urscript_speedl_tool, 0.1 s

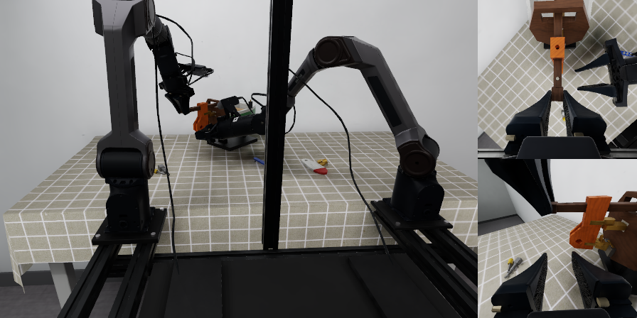R -108 280 916, -82 30 49, 52 1 86, 40. L -171 210 934, 19 94 27, 73 5 -68, 19. Camera 375, 0 37 93, 100 0 0

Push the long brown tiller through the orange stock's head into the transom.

speedl(in_tool([0.000, 0.000, 0.000, 0.00, 0.00, 0.00]), a=5) # right
rq_move(151) # right
speedl(in_tool([0.017, 0.002, 0.007, 0.00, 0.00, 0.00]), a=5) # left
rq_move(214) # left
